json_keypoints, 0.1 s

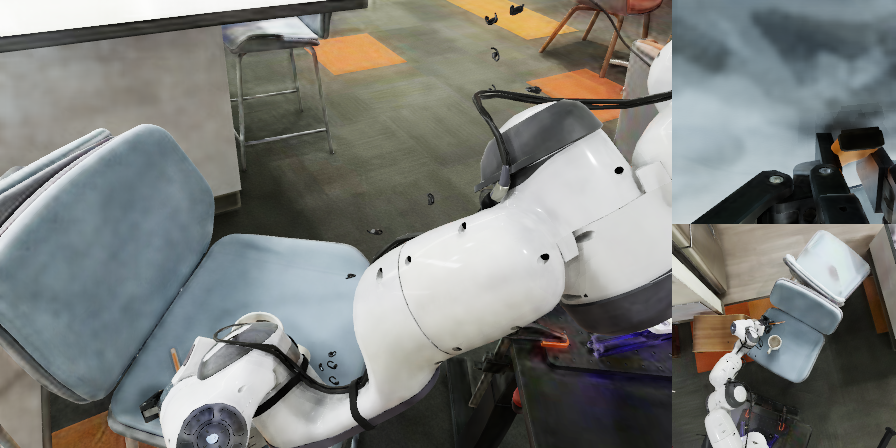R 729 165 21, 41 -52 -75, 79 61 1, 17. Camera 467 521 750, 3 -74 -68, -100 -9 4
{"arm": {"points": [679.8, 227.2, 111.1, 714.5, 153.6, 21.0, 743.9, 176.2, 21.5]}}

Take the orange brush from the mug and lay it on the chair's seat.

{"arm": {"points": [685.3, 216.0, 110.7, 725.1, 145.6, 21.5, 741.2, 157.5, 21.4]}}
